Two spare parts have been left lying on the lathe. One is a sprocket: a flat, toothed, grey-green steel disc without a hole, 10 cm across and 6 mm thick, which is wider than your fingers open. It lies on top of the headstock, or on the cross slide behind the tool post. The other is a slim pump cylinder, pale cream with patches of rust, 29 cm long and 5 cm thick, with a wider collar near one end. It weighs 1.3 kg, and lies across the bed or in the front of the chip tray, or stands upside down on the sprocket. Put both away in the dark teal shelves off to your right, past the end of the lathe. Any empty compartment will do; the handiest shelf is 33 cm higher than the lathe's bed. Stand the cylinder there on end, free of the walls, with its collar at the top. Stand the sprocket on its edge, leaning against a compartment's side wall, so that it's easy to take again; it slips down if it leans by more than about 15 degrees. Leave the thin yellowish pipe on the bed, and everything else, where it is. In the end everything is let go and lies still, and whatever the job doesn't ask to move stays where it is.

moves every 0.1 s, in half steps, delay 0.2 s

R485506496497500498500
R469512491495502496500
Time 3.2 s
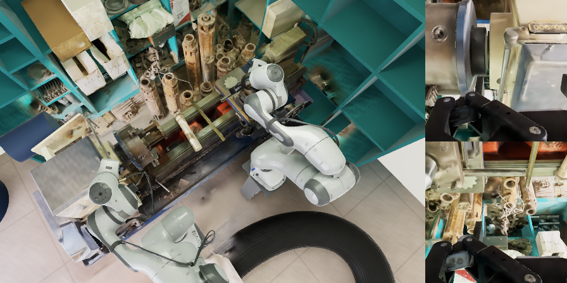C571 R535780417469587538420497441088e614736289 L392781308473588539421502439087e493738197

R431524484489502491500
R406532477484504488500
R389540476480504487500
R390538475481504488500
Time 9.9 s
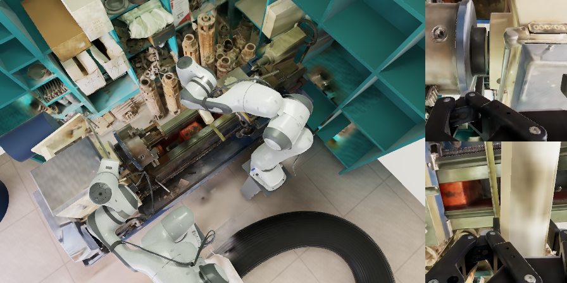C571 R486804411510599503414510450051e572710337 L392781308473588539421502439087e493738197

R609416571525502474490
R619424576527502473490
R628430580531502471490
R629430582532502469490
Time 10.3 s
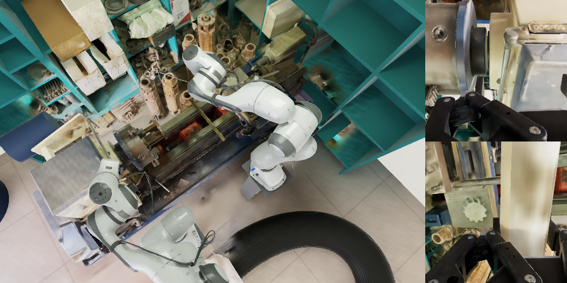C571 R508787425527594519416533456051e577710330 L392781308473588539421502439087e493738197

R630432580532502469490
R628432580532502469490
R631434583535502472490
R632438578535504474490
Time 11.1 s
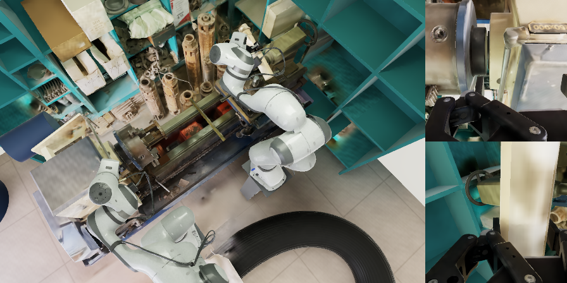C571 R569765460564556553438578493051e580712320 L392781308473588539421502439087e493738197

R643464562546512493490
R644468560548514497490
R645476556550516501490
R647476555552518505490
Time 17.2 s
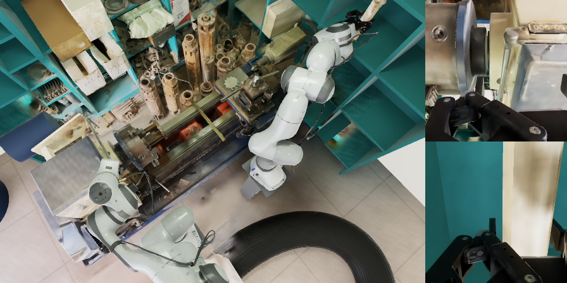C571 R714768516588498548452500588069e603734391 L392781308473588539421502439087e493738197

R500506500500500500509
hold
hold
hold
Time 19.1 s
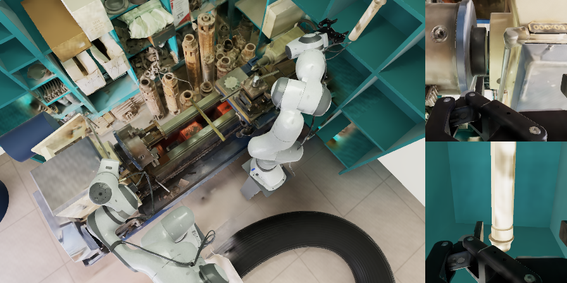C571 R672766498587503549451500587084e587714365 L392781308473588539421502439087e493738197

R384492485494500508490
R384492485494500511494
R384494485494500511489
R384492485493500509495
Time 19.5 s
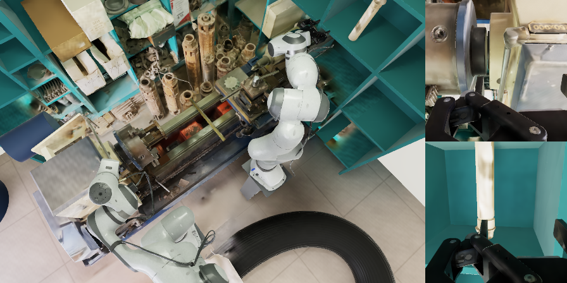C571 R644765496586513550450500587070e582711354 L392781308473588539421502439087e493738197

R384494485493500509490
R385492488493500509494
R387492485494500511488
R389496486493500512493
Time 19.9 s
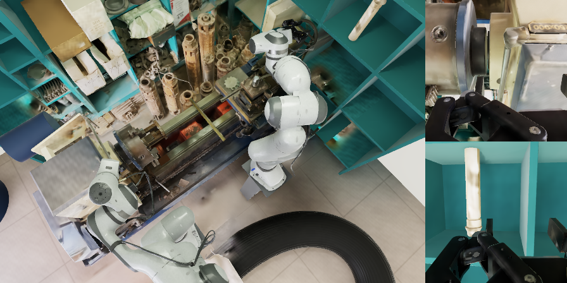C571 R619763493584522550449500586060e579710349 L392781308473588539421502439087e493738197

R393506487492500514488
R396512487492502514494
R402528486490504515488
R403536487489504517493
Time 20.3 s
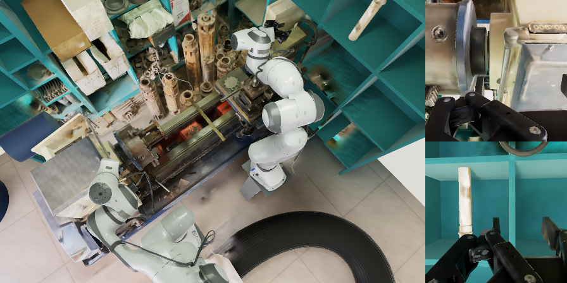C571 R598764491581532550448499585049e576710348 L392781308473588539421502439087e493738197

R410546485487506520487
R414554483488506521493
R418566484487508523484
R421574484487508526490
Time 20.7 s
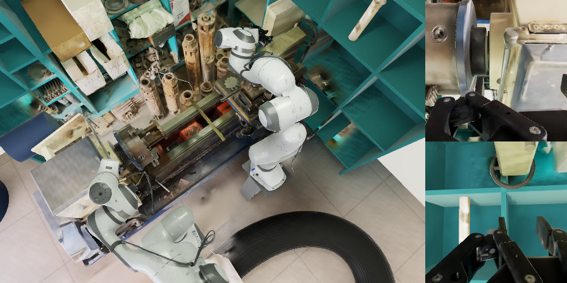C571 R575775487576549543451499587034e572711353 L392781308473588539421502439087e493738197

R426582485486510527483
R427588483485510529491
R436594485486508527485
R443594488487508526493
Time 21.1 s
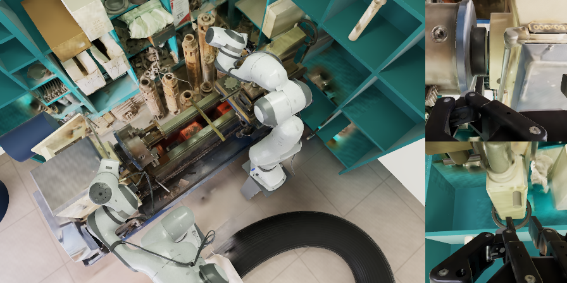C571 R560790484568565534456499590019e569713359 L392781308473588539421502439087e493738197

R456598491490506523490
R462600496490506520500
R479604501492504517493
R489608504493502515500
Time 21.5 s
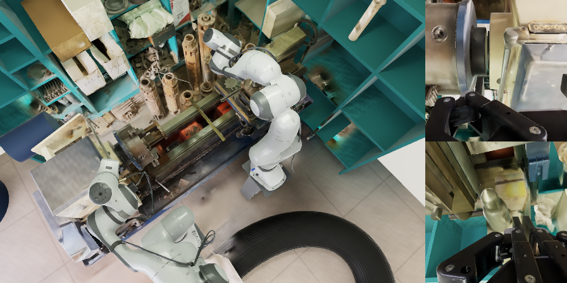C571 R549811481556579524461500592005e566716367 L392781308473588539421502439087e493738197

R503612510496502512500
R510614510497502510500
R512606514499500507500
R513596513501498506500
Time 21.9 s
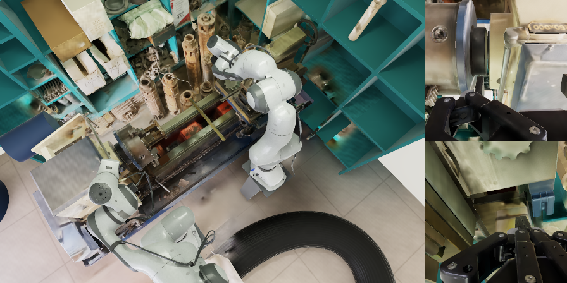C571 R548835482548586518463501593000e564720376 L392781308473588539421502439087e493738197

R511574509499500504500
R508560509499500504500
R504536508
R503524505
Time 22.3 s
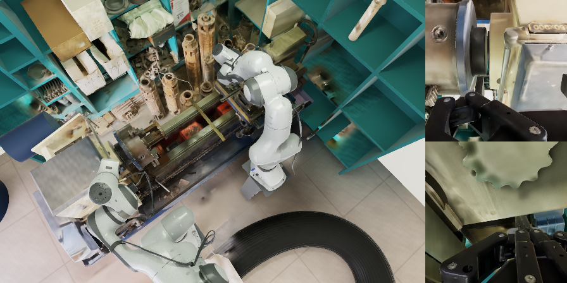C571 R550854484544588517463500593000e563726385 L392781308473588539421502439087e493738197

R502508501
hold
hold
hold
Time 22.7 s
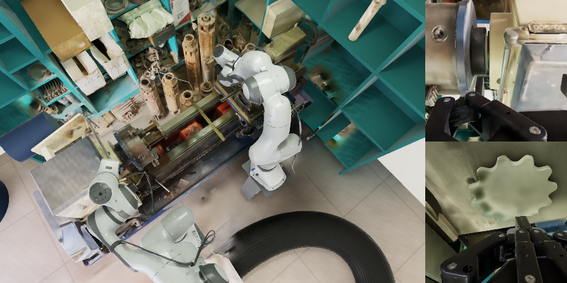C571 R551859485543588517463500593000e562728388 L392781308473588539421502439087e493738197

R508500509498500499500
R517502514496502499500
R534506524494502498500
R540508529494502495500
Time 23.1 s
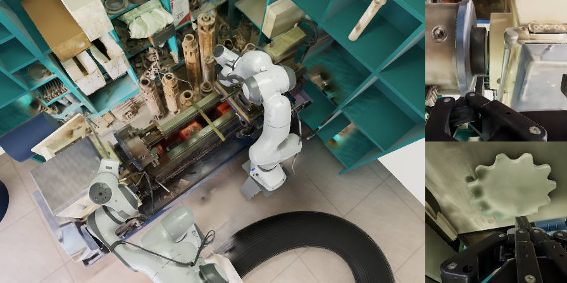C571 R552859486544588517463501593000e562729389 L392781308473588539421502439087e493738197

R534506524494502495500
R520506516494502498500
R508502506
hold
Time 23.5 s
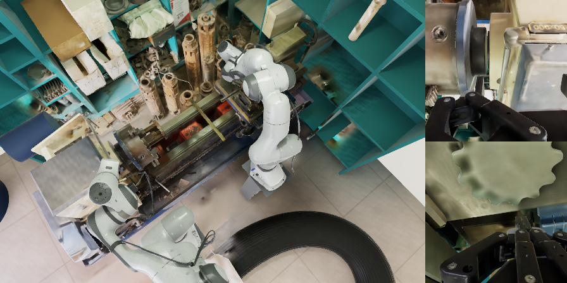C571 R560860491547588512464506593000e563732392 L392781308473588539421502439087e493738197

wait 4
R500506500
R500512500
R500514500
R499512502
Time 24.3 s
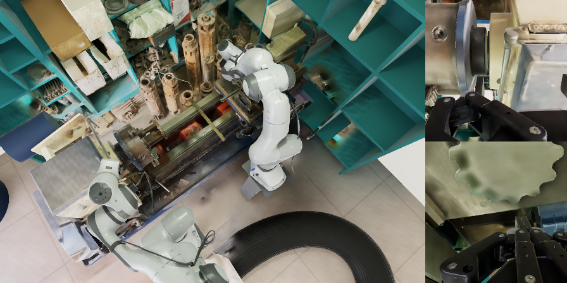C571 R560861491547588512465506593000e563733393 L392781308473588539421502439087e493738197

R500512500
R502512501
R502512501
R500508503
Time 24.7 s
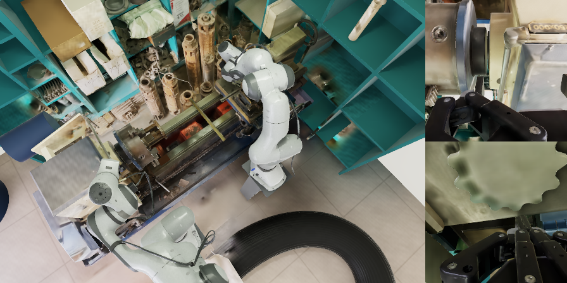C571 R560864491546588511465507593000e563734394 L392781308473588539421502439087e493738197

R500508503
R500510503
R502510504
R502510501
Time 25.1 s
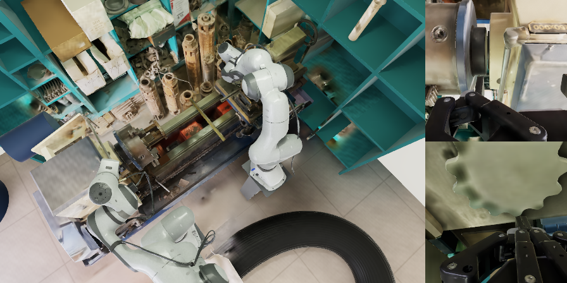C571 R560865491546588511465507593000e563734395 L392781308473588539421502439087e493738197

R500500500
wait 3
R484500488
R469500475
R458500467
R459500468
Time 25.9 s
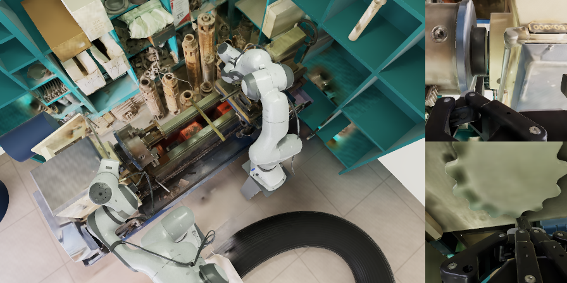C571 R558865490546588512465506593000e562734395 L392781308473588539421502439087e493738197

R464500469
R462500467
R460502466
R460502466
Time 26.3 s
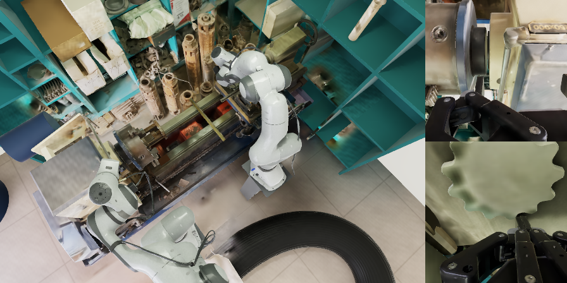C571 R550865484546588512464506593000e559733392 L392781308473588539421502439087e493738197

R464502469
R467502471
R500500500
R500500500
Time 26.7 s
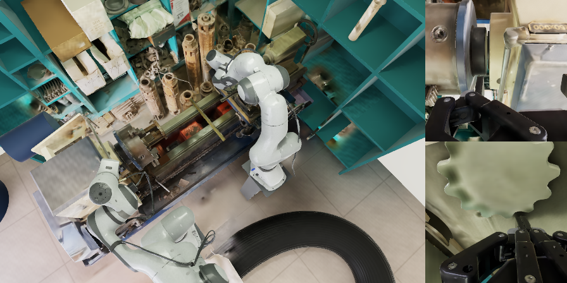C571 R544865479547588512465506593000e557732390 L392781308473588539421502439087e493738197

R519502512
R497504500
R492500497
hold
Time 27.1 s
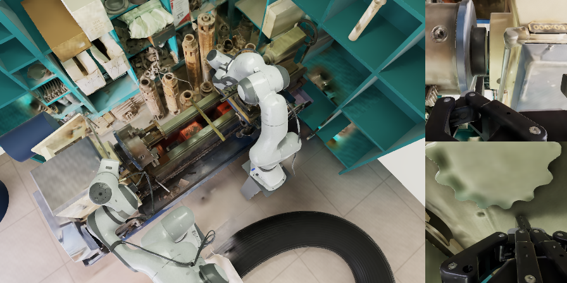C571 R543865479546588512464506593000e557732390 L392781308473588539421502439087e493738197

hold
hold
hold
hold
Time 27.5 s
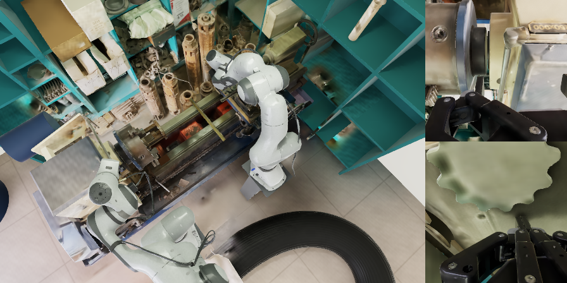C571 R544865479546588512465506593000e557731390 L392781308473588539421502439087e493738197

hold
R497488498
R492474494
R478462483493490489500
R464462472486478479500
R444474464477466464514
R439484462472456455506
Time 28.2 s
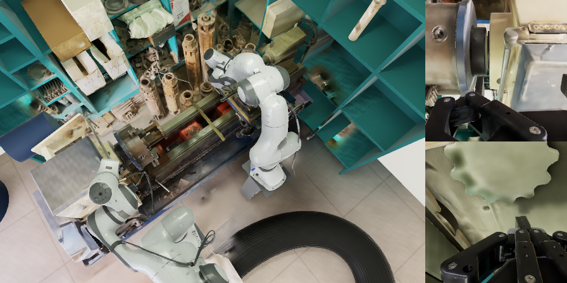C571 R541859476550586511460512591000e555730387 L392781308473588539421502439087e493738197

R434492461470452451507
R434490464470452451500
R445490469470452451507
R449496475470452451505
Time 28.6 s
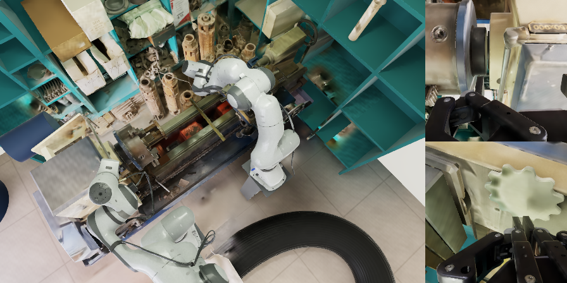C571 R527856467572568515442547566008e543736387 L392781308473588539421502439087e493738197

R459508481472452452510
R464512484472452452507
R476520491470452454513
R482526496470452454508
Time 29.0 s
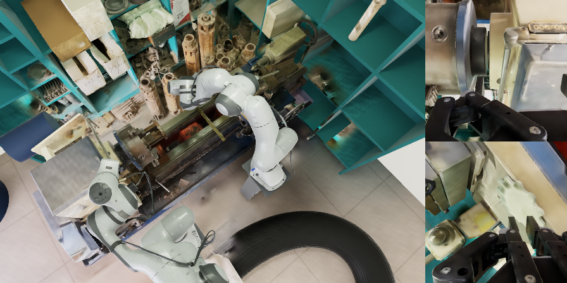C571 R517856460584544531447580529019e530745385 L392781308473588539421502439087e493738197

R488526499472456458512
R490524497477460461505
R493514499486474476506
R496510502493484487500
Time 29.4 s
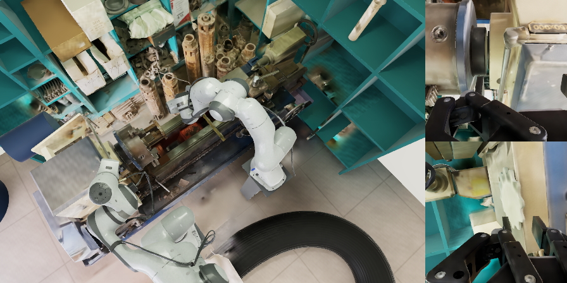C571 R513861458582525552474596494033e523751383 L392781308473588539421502439087e493738197

R498502506497494495500
R499502504
hold
hold
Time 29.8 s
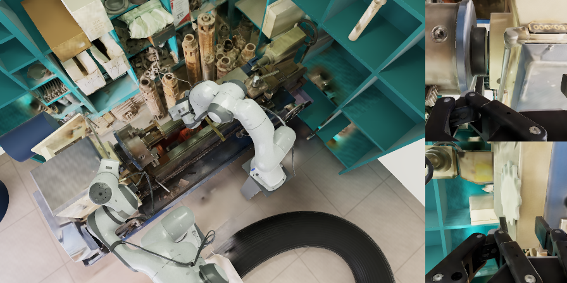C571 R513862458579521558484598487037e521753382 L392781308473588539421502439087e493738197

hold
R505504507
R513504513
R525504520
R533506523
R535506523
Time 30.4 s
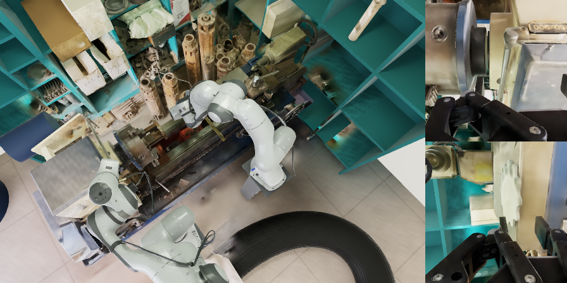C571 R515863460579521558484598487037e522753382 L392781308473588539421502439087e493738197

R532504520
R522502515
R513502510
R505498504500498500481
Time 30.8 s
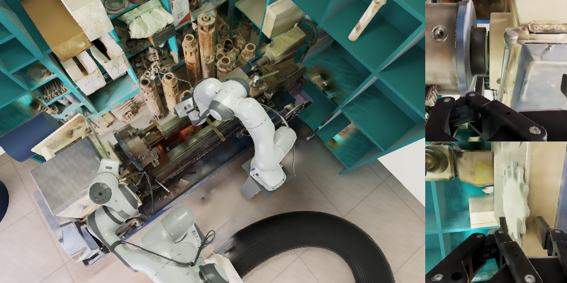C571 R521864464579521558484598487037e523752384 L392781308473588539421502439087e493738197

R503494500500498500481
R501488498500498500467
R500484500500500500477
R502482501500500500485
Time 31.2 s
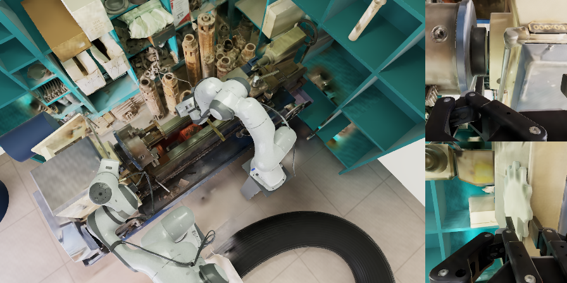C571 R522864465578521559484598487015e524751384 L392781308473588539421502439087e493738197

R502484501500500500493
R501492498500500500493
R501494498498500499493
R501494498
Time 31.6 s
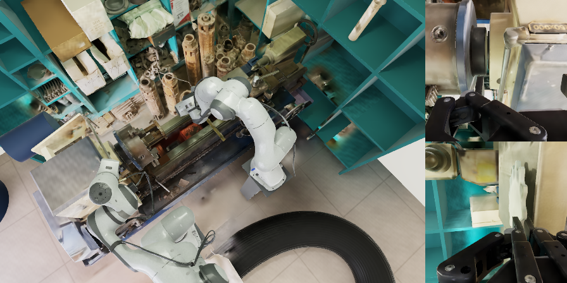C571 R522862465578521559483598487007e525750384 L392781308473588539421502439087e493738197

R501494498
R501494498
R501494498
R503494500
R502496501
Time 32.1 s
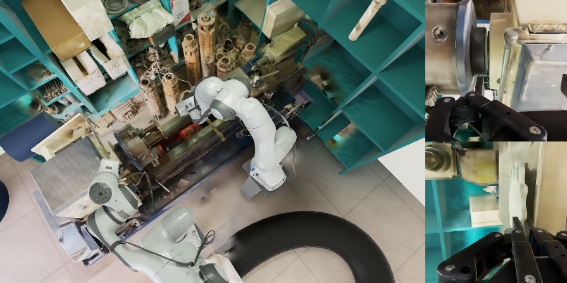C571 R522862465578521559484598487007e525750384 L392781308473588539421502439087e493738197

hold
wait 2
R494486498
R490472497
R480442490
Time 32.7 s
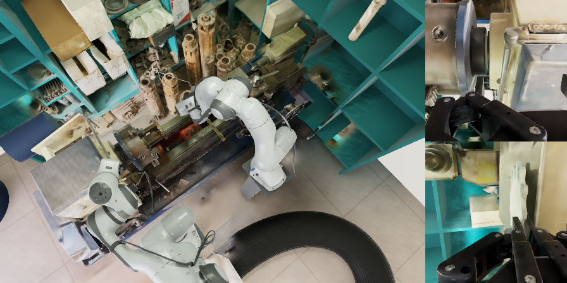C571 R522861465578521559484598487007e526748383 L392781308473588539421502439087e493738197

R475422483
R478396485492498497494
R486386492488498493494
R500376500483496492494
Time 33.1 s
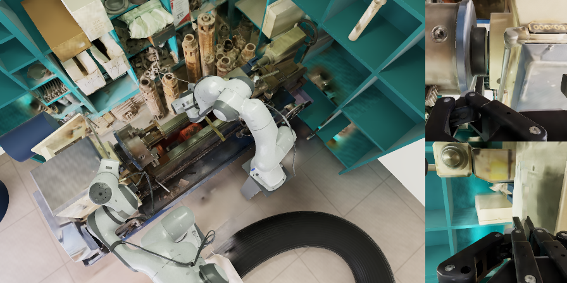C571 R518848463578521559485598486007e528742379 L392781308473588539421502439087e493738197

R502372504480496490494
R509374505480494490494
R517376508480496490494
R534394514483496492493
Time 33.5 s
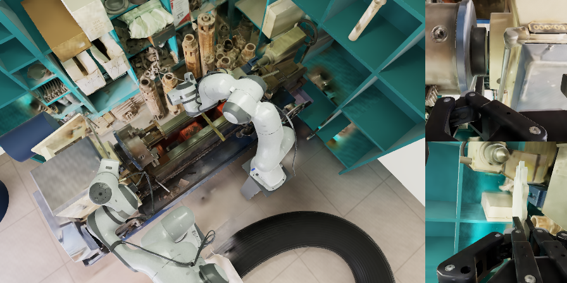C571 R517820463578523559492596473007e538728370 L392781308473588539421502439087e493738197

R548402520486496492494
R570420527489496491494
R581430533492496494494
R603444541495496496494
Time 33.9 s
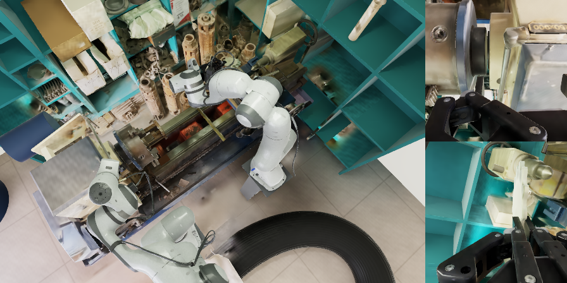C571 R525797466578524557499592462007e551718362 L392781308473588539421502439087e493738197

R614452546498494496493
R622458545498496496493
R620458549498496496493
R617460549498496496494
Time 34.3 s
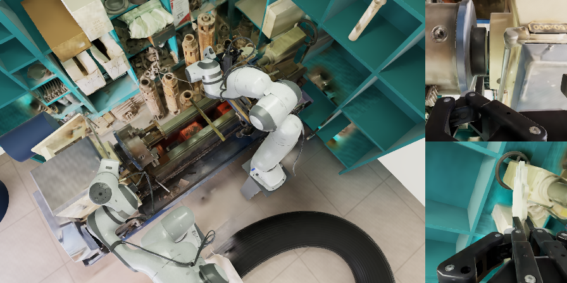C571 R549785474579523557503591458007e564713355 L392781308473588539421502439087e493738197

R620466549498496496494
R622476545498496496494
R621478550498494496494
R622488548497494495494
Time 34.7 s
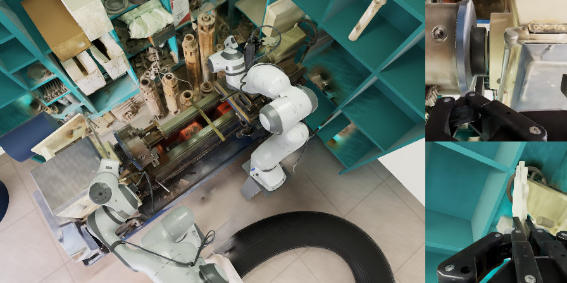C571 R576777484579522557507590457007e574710350 L392781308473588539421502439087e493738197

R624494549497494495494
R625504548498494496494
R623510551498492496494
R627518552498492496493
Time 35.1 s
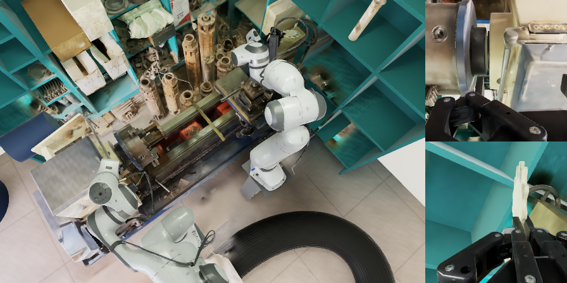C571 R607775493578520559512588454007e580710351 L392781308473588539421502439087e493738197

R627524552498492496494
R627528552498494496493
R625528555498494496493
R618528557498494496493
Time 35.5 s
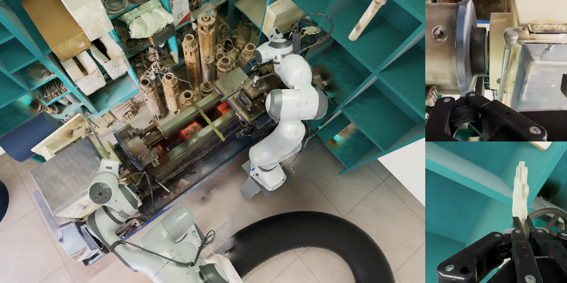C571 R632779501577519561516587453007e581712358 L392781308473588539421502439087e493738197

R612528558500494497493
R603532561500494497494
R594532564
R586534568
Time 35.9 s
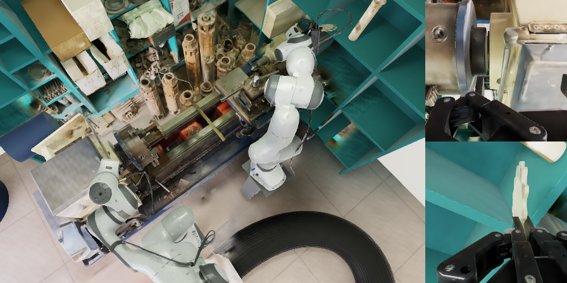C571 R658786511576517562520585452007e582718375 L392781308473588539421502439087e493738197

R581534569
R570532566497496498494
R563530562492494494494
R536516548476490479493
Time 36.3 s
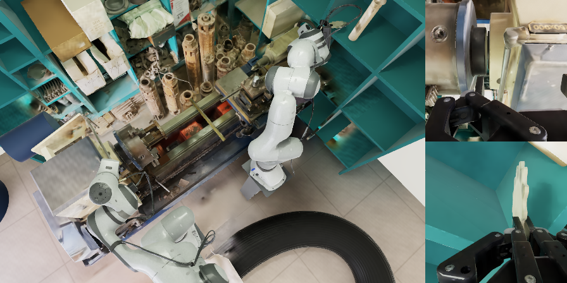C571 R678795525576517563522584451007e587731393 L392781308473588539421502439087e493738197

R513508538462486465494
R492500529453484456494
R490500525450482450493
R491500521452482452494
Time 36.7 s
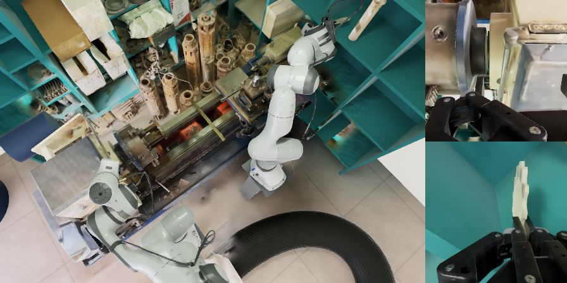C571 R683797533574515566546560434007e590740401 L392781308473588539421502439087e493738197

R491500521450484453493
R492500519459488462493
R494500518468490470494
R497500510479492481493
